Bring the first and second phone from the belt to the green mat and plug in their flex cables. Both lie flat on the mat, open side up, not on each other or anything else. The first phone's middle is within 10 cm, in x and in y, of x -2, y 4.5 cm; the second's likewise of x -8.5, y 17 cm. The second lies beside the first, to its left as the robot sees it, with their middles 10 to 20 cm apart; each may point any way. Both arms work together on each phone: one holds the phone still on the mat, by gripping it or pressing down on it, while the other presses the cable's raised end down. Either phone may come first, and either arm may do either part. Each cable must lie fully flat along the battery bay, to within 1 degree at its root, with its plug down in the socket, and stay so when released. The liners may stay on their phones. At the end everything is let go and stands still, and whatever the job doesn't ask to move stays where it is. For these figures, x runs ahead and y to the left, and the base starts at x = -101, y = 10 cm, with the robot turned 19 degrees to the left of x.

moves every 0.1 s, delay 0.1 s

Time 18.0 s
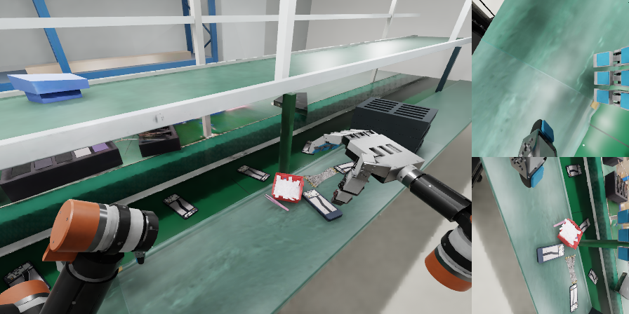C532 R565593370486598516475512404141e654595290 L424636340540589479409536482092e416615289 E500532

B521499485
B521499486
B521499485
B521498485
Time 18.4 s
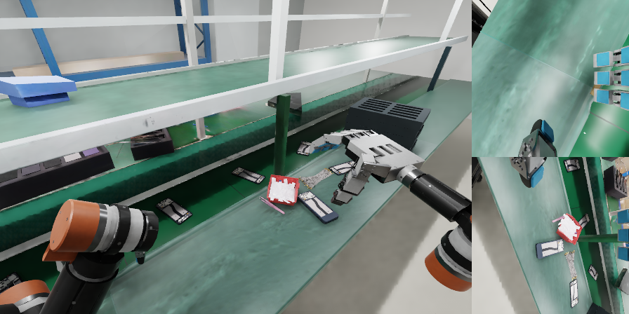C532 R569599366486598516475512404141e658600287 L428641336540589479409536482092e421620284 E500532

B521498485
B521498485
B521499485
B521499485
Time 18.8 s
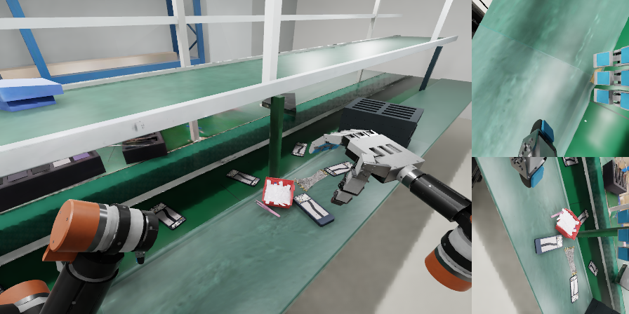C531 R568599368486598516474512404141e656600288 L427641338540589479408536483092e418620287 E500532

B516499489
B511499493
B506500496
hold
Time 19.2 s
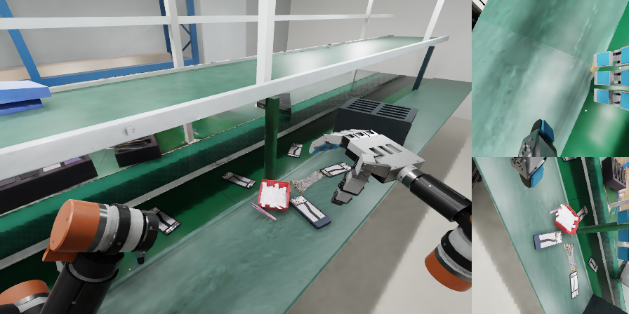C532 R565595366486598516474512404141e654597286 L425638336540589479409536482092e416617285 E500532

hold
hold
L490504502500496502500e497501501
L463513506498486506500e489503503
L429523508496475510500e480506506
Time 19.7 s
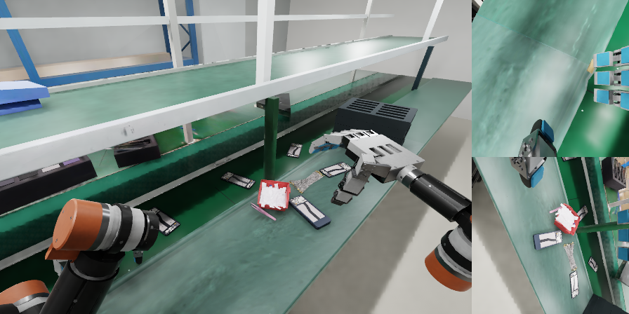C532 R566598370486598516475512404141e655599291 L418643342538591482409532472092e414620290 E500532

L401529502494467514500e471508508
L384528489493463517500e464507509
L377523476493462519500e461506509
L386515464492465519500e462504507
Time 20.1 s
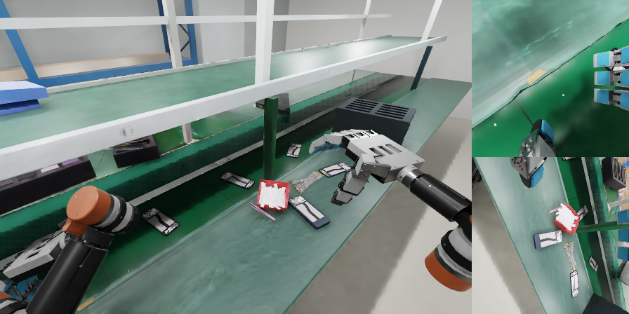C532 R566598370486598516475512404141e655599291 L369655339521597491433508426092e401623293 E500532

L403507458492471517500e465502506
L426502462493478513500e471501504
L459500476496487507500e482499502
L485499490498495502500e493500501
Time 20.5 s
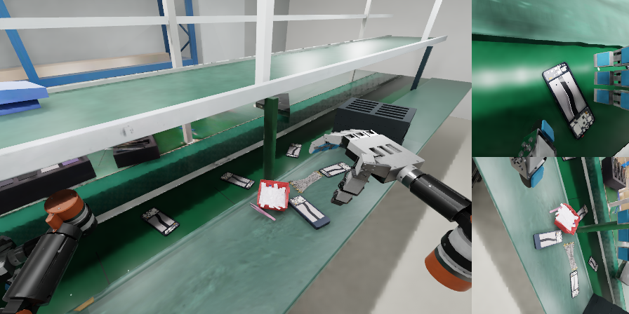C532 R565598371486598516475512404141e655599291 L337656324505599486462489408092e390623295 E500532

L497499498
hold
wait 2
L500508496e501505496
L500523487500499500500e502512488
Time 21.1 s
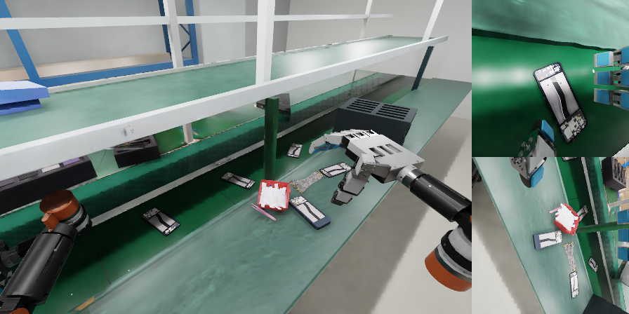C532 R566598370486598516475512404141e655599291 L336657323505599486463489408092e389624294 E500532

L501525484e501513487
L501511491e500506493
L500502498
hold
